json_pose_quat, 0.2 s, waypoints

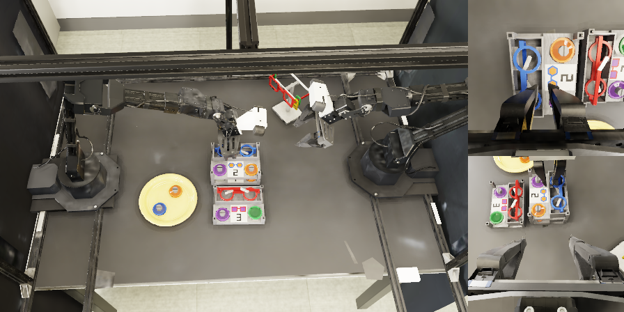R 21 -177 213, 5 71 -70, 100 -8 0, 63. L 38 -3 110, -2 -25 -97, -100 5 1, 13. Camera -628 38 1175, 52 -3 -86, -5 -100 0
{"right": {"position": [0.021, -0.177, 0.213], "rotation": [0.262, -0.677, -0.627, -0.282], "gripper": 0.063}, "left": {"position": [0.038, -0.003, 0.110], "rotation": [0.095, 0.685, -0.717, 0.085], "gripper": 0.013}}

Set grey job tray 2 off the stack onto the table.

{"right": {"position": [0.021, -0.177, 0.212], "rotation": [0.261, -0.678, -0.628, -0.280]}, "left": {"position": [0.038, -0.003, 0.082], "rotation": [0.094, 0.688, -0.714, 0.087], "gripper": 0.014}}
